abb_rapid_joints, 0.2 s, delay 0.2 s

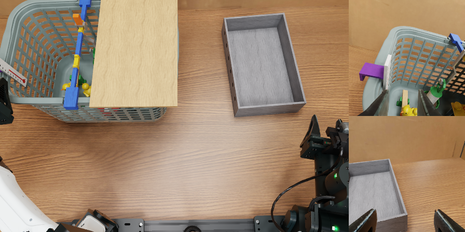R joints -12 12 14 -12 0 0, 237 -302 224, 96 -21 -18, -22 -98 0, 53. L joints 53 69 56 -11 52 7, 314 441 322, 97 -3 -26, 3 -97 23, 25. Camera 21 35 895, 34 3 -94, -2 -100 -4
T_ROB_R: MoveAbsJ [-11.6,11.5,14.0,-12.4,0.4,-0.1], vmax, fine, tool0;
T_ROB_R: g_MoveTo 52.7;
T_ROB_L: MoveAbsJ [52.8,69.1,56.3,-10.9,51.9,6.9], vmax, fine, tool0;
T_ROB_L: g_MoveTo 24.7;

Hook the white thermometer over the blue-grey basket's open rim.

T_ROB_R: g_MoveTo 53.7;
T_ROB_L: MoveAbsJ [38.5,30.1,30.3,-10.7,20.5,1.0], vmax, fine, tool0;
T_ROB_L: g_MoveTo 25.3;
